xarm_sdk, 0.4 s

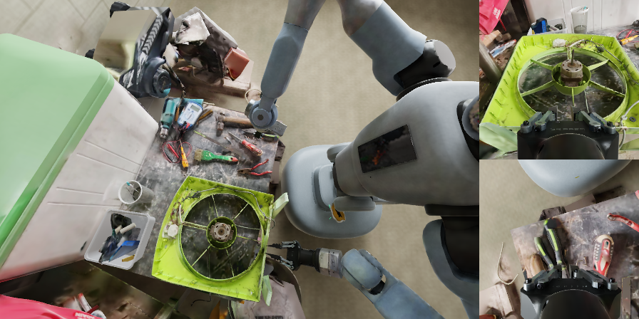R 354 -232 70, -7 -20 -98, 49 85 -21, 14. L 355 272 154, 80 -7 -60, -22 -96 -18, 24. Camera 456 142 928, 0 -27 -96, -100 1 0
right.set_servo_cartesian([353.9, -232.1, 70.4, -168.0, 2.3, 150.4])
right.set_gripper_position(114)
left.set_servo_cartesian([354.7, 271.7, 153.7, -162.9, -51.2, -26.4])
left.set_gripper_position(197)

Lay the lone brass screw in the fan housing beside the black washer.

right.set_servo_cartesian([340.6, -226.9, 25.0, -168.8, 3.5, 145.5])
right.set_gripper_position(108)
left.set_servo_cartesian([354.9, 271.9, 153.6, -162.9, -51.2, -26.5])
left.set_gripper_position(196)
